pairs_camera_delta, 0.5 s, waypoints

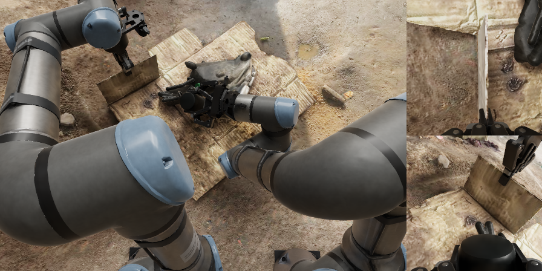R -45 -105 814, -85 -16 50, 18 -98 -1, 59. L -242 -204 837, 3 47 88, 57 72 -40, 3. Camera 924, -1 -28 -96

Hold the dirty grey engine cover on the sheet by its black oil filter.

R: position x=+19 y=+0 z=+1 rotation rx=-0.1 ry=-0.1 rz=+0.1 grip=-40 | L: position x=+21 y=+0 z=+0 rotation rx=+0.2 ry=+0.1 rz=+0.0 grip=-3
